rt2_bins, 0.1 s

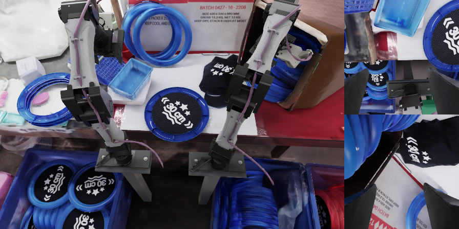R 359 -341 289, 33 -25 -91, -67 62 -41, 69. L 271 231 311, 43 -2 -90, -3 -100 1, 87. Camera -313 -55 872, 53 6 -84, 5 -100 -4

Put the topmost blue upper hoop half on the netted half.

0 129 126 128 131 128 119 53 128 128 128 128 128 128 0
